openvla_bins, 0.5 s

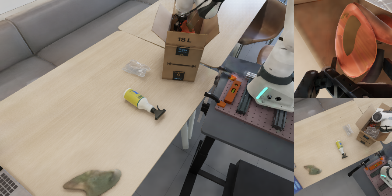R 218 -465 1220, 12 9 99, -58 82 -1, 77. Camera 848, 1 -66 -75

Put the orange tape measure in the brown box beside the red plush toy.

130 154 161 117 134 137 114
